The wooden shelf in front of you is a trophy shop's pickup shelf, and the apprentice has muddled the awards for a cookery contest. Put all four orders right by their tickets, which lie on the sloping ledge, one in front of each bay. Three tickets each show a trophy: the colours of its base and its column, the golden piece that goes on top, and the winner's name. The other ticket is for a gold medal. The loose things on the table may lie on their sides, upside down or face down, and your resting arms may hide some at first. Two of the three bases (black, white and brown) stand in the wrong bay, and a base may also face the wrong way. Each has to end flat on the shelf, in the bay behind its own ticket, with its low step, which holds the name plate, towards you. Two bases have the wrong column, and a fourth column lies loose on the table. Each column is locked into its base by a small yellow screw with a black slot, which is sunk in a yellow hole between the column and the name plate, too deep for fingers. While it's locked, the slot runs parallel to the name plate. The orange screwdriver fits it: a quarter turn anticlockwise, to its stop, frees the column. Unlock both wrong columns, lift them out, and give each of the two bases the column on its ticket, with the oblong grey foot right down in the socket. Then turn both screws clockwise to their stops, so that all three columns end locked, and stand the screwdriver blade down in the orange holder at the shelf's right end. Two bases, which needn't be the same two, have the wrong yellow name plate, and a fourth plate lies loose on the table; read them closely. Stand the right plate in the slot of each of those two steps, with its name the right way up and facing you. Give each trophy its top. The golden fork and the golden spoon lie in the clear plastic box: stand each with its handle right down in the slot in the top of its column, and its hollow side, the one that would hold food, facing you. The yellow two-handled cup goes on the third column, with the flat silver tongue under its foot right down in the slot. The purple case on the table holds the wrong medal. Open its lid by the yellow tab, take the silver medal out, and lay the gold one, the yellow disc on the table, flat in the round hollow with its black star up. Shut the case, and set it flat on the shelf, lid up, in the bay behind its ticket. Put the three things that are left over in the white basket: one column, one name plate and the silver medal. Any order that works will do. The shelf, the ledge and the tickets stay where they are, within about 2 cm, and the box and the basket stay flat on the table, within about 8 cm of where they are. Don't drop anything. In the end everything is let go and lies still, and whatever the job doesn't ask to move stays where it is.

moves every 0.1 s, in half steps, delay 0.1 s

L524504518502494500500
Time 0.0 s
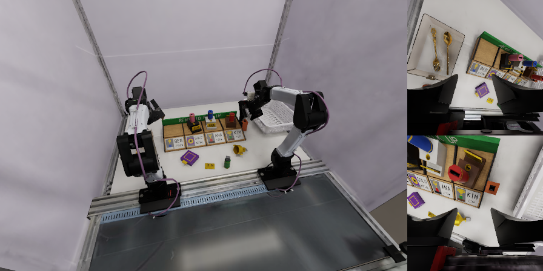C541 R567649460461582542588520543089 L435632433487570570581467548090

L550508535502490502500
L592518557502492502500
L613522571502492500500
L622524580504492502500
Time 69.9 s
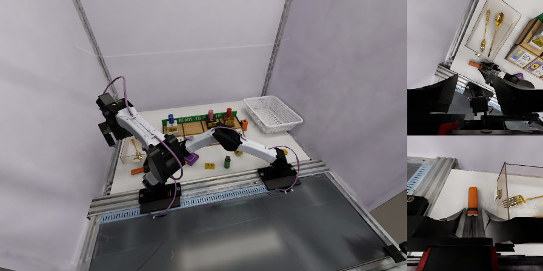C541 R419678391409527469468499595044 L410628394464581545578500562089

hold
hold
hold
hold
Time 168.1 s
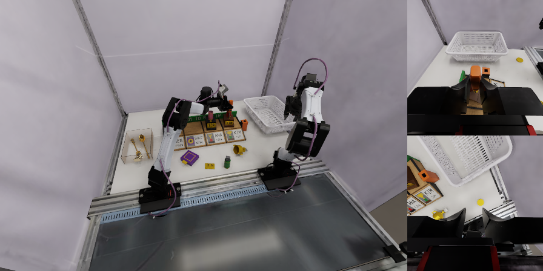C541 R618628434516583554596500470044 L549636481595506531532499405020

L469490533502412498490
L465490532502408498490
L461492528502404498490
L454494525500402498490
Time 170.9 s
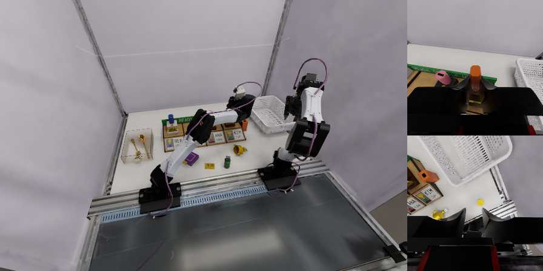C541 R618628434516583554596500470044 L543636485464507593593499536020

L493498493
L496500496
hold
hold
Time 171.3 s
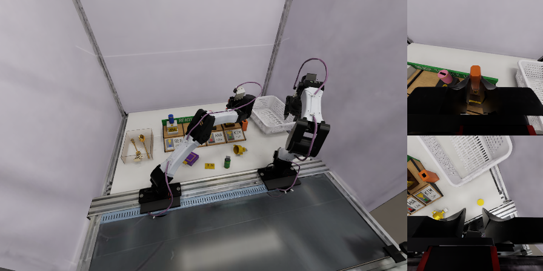C541 R618628434516583554596500470044 L542635485462506592593499538020

hold
L500500500
L502498500498506502490
L500498502498506502490
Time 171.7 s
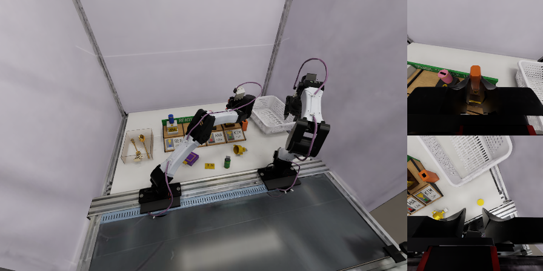C541 R618628434516583554596500470044 L542635484462506592592498538020

L499498506498508502490
L501498506498508504490
L505496506498510504490
L508492503498510504490
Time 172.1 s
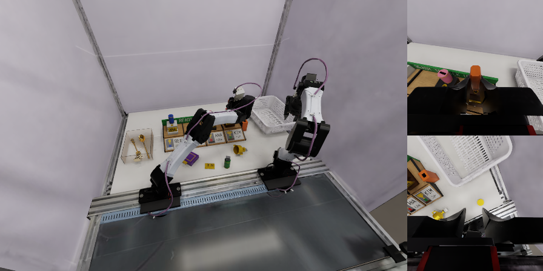C541 R618628434516583554596500470044 L542636484463506593593498537020

L509490505498510502490
L509490505498512502490
L509490505498512502490
L509488505498514502490
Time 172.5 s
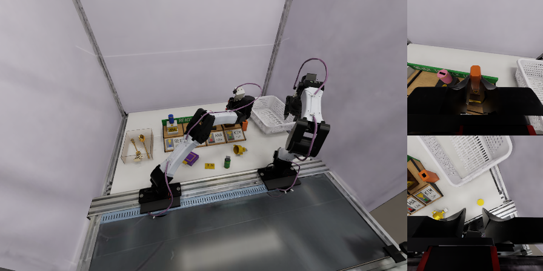C541 R618628434516583554596500470044 L542636484465506593594499535020

L507488507498512502490
L507488507500512500490
L505488508500510500490
L505482508500510500490
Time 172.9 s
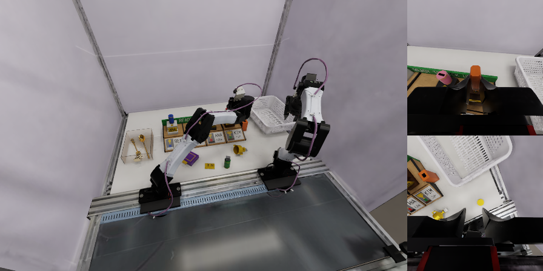C541 R618628434516583554596500470044 L543636484469506595595501531020

L503478506502508500490
L500468504
L498458502
L498444498504500496490
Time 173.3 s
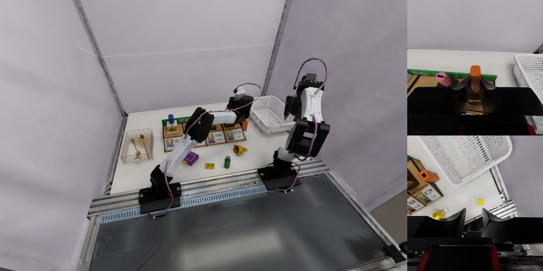C541 R618628434516583554596500470044 L544636484472507596596503528020

L499432494503500494490
L500434496505500493490
L500438496507498491490
L502446498507498489490
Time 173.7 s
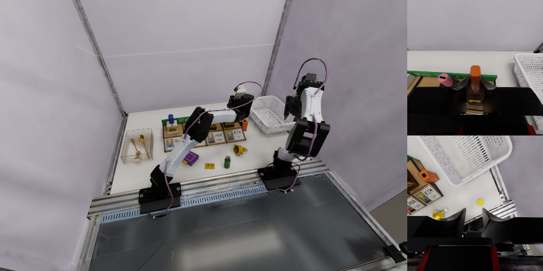C541 R618628434516583554596500470044 L543633484473508596596506527020

L502454498507498489490
L504456500507498489490
L504458500509498487490
L504460500509498487490
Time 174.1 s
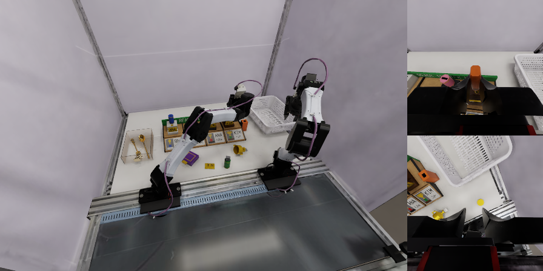C541 R618628434516583554596500470044 L543632484473508596596506527020

L502472500507498489490
L500484500505498493490
L500492500
hold
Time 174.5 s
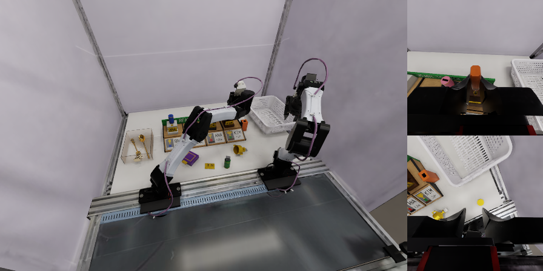C541 R618628434516583554596500470044 L543628484472506596596502528020

hold
hold
hold
hold
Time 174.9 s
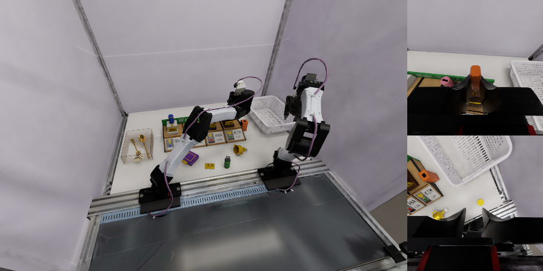C541 R618628434516583554596500470044 L543627484471506596596500529020

hold
L500504500
L500506500
L500488500498506500490
L498470500498512500490
L493470491498520500490
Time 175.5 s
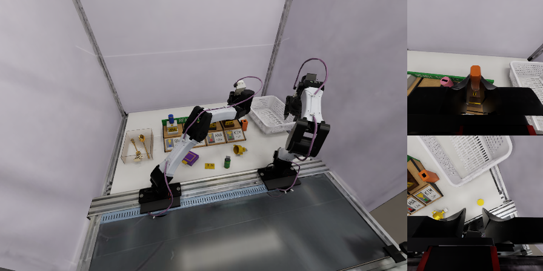C541 R618628434516583554596500470044 L543626484472505596596499528020

L488482479496530502490
L479502472492538505490
L479514470492542505490
L479516468492552505490
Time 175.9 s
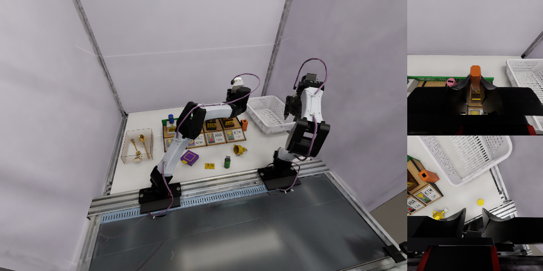C541 R618628434516583554596500470044 L540621479483507598599499517020

L480514464492560505490
L489510467496574504490
L497504472500584502490
L504506482504590500490
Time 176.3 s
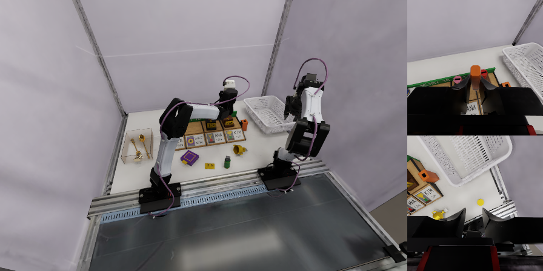C541 R618628434516583554596500470044 L533622472508512599600502492020

L509512487504596500490
L513518487504598502490
L514520483504600502490
L516518474506600501490
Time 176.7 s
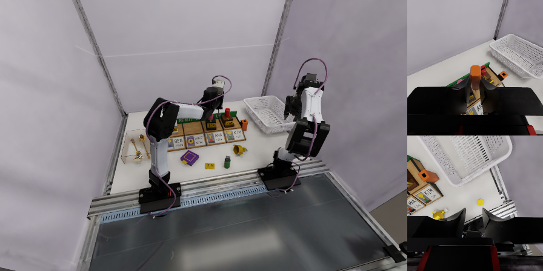C541 R618628434516583554596500470044 L526622473547512587588500452020

L515514468506602499490
L510514463506602499490
L504516461506602497490
L501520468506600497490
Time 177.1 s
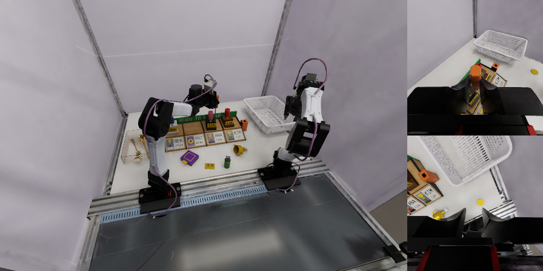C541 R618628434516583554596500470044 L523622471578510562563499422020

L500522476504596498490
L496528484502586500490
L494530484500578500490
L494536484498564502490
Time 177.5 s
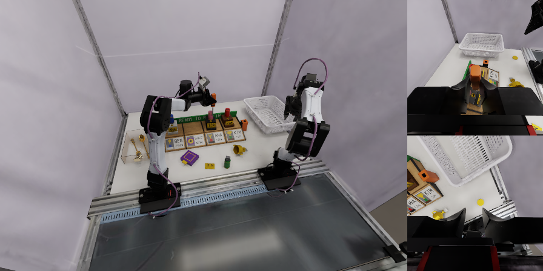C541 R618628434516583554596500470044 L520619471595505531531502405020

L495540488494552503490
L495546490492540503490
L495548494490530501490
L496558502490522501490
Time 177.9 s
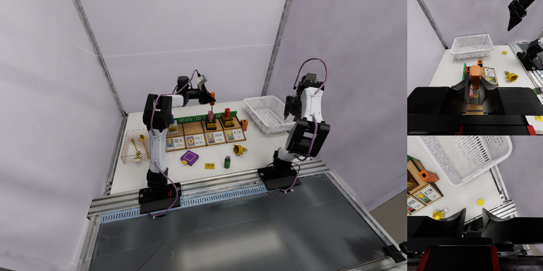C541 R618628434516583554596500470044 L519618471599504515514506401020

L495566511490516501490
L496578517490512503490
L496584520490508503490
L496572517492508503490
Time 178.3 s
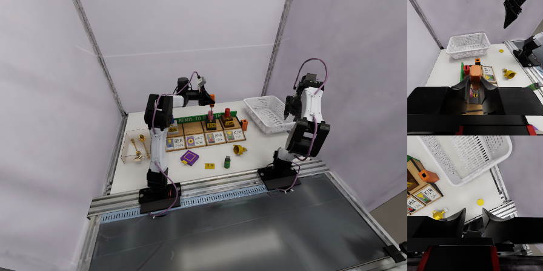C541 R618628434516583554596500470044 L519622471599505509509504400020

L497556512492506501490
L497544508494506501490
L497538508494506501490
L497540506492506501490
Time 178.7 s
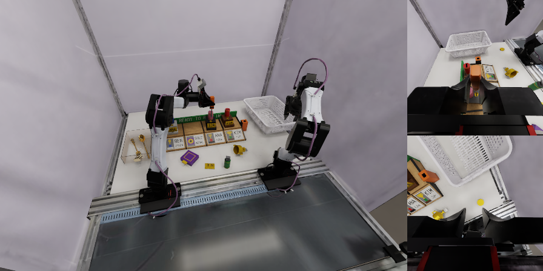C541 R618628434516583554596500470044 L519625472599505509509504400020

L497542506492506501490
L497540506492506501490
L496528504494504501490
L498508500
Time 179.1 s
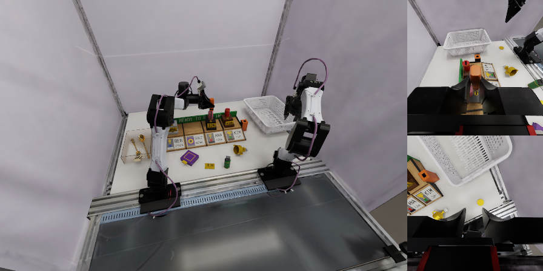C541 R618628434516583554596500470044 L519630473600505507507501400020

L500494498
L502490498
L502492498
L502494498
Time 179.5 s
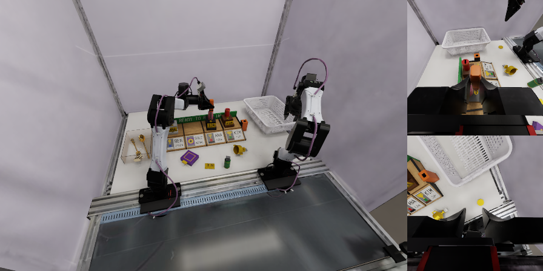C541 R618628434516583554596500470044 L518631473600505506506500400020

L502494498
L502494498
L502494498
L502496498
L500496500
L502496498
L502496500
L500496500
L500496500
L500496500
L500496500
hold
L500500498500504500490
L498506496500508500490
L498510496500508500490
L498520496498508500490
L498524496496506500490
L498526498494504501490
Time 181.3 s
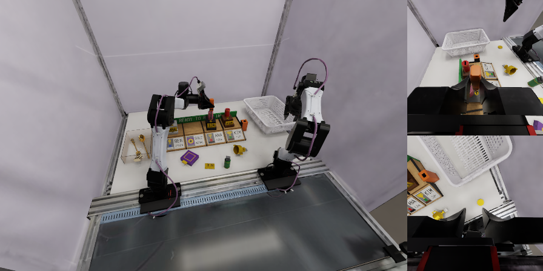C541 R618628434516583554596500470044 L519629472600505504504503400020

L498526500494502501490
L498526500494502501490
L498526500494502501490
L498526500494502501490
L498526500494502501490
L498524500
L498524502
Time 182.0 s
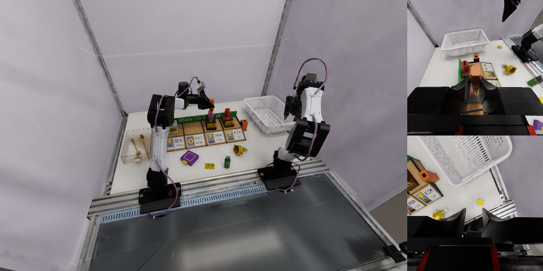C541 R618628434516583554596500470044 L519630472600505503503503400020

L496518500
L496508500
L496502498
hold
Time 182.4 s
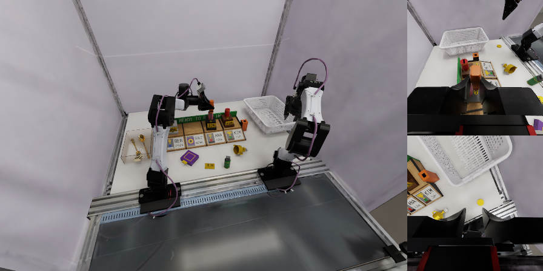C541 R618628434516583554596500470044 L518632472600505502502501400020

hold
hold
hold
hold
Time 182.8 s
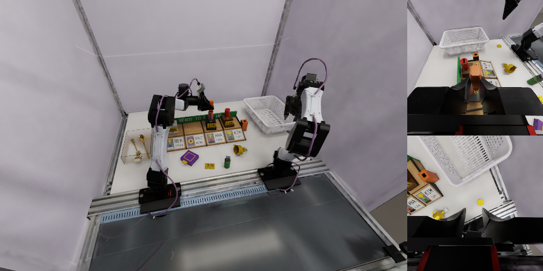C541 R618628434516583554596500470044 L518633472600505502502500400020

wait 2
L500502500
L500506502
L502512500
L500516500
L500516500
L500512502
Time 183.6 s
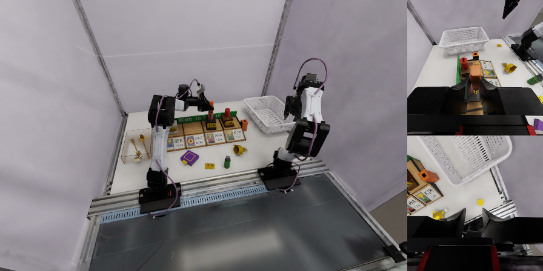C541 R618628434516583554596500470044 L518634472600505502502500400020

L502508504
L502508504
L502508504
L502510504
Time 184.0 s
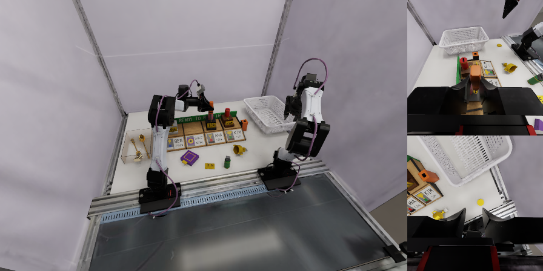C541 R618628434516583554596500470044 L518634472600505502502501400020

L502508502
L500506502
hold
hold
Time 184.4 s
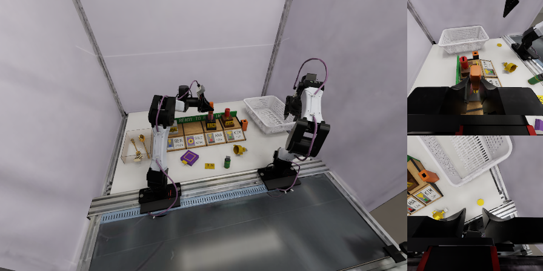C541 R618628434516583554596500470044 L518635472600505502502500400020

hold
L502498504500492500490
L503498508500484500490
L501498510500476500490
L501492512502472500490
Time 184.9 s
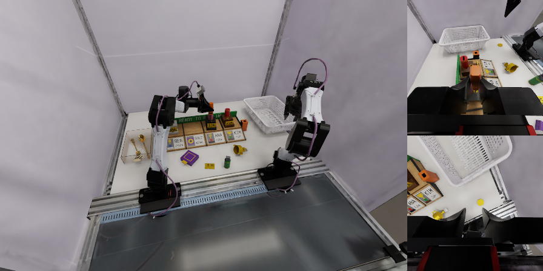C541 R618628434516583554596500470044 L518636472600505505505500400020

L499490512502466500490
L498490516500460500490
L496488520500452500490
L492490523500446500490
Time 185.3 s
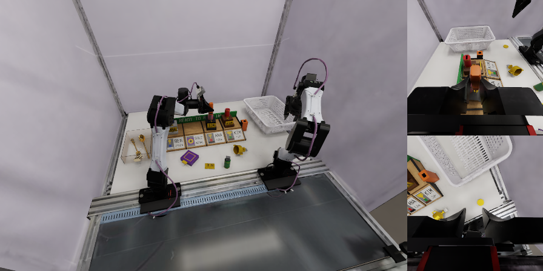C541 R618628434516583554596500470044 L518636473599505516516500401020

L488490525500440500490
L487490527502434500490
L483490530500426500490
L479490530500422500490
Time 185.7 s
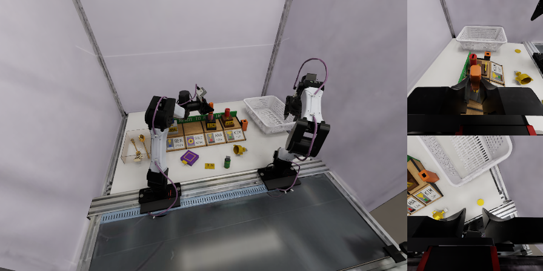C541 R618628434516583554596500470044 L518636474592505538538500407020

L473490531502416498490
L469490529502412498490
L465492528502406498490
L462492524502404500490
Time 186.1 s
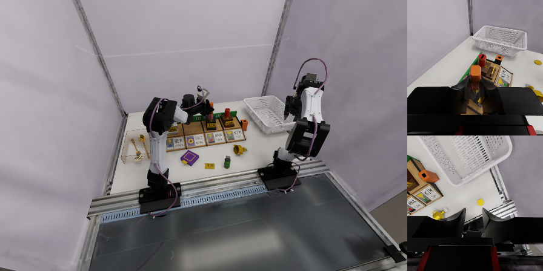C541 R618628434516583554596500470044 L517636475572505569569499428020

L458494520500402500490
L453494515500404498490
L451496509500406498490
L450496503498408498490
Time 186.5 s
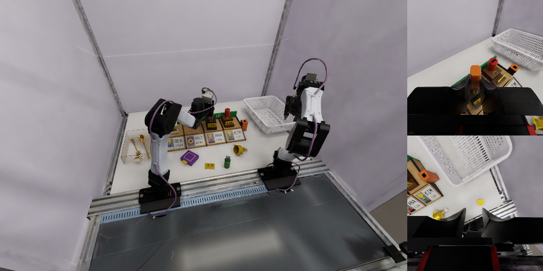C541 R618628434516583554596500470044 L517636477541505591591500459020

L454496500498412498490
L458496502498416498490
L462496504498422498490
L466496501498428498490
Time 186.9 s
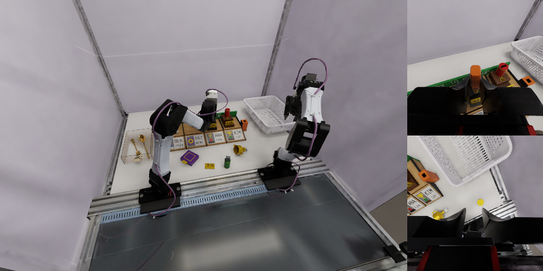C541 R618628434516583554596500470044 L515636476511506599599500489020

L468496501500436500490
L472496499500440500490
L474496497500448500490
L477496494498452500490
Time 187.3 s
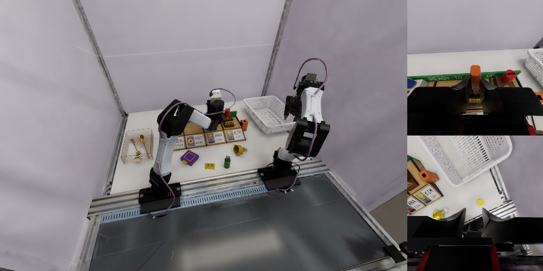C541 R618628434516583554596500470044 L514636477485505599599500515020

L479496494498458498490
L483496494498462500490
L485496495500468500490
L489494495500472500490
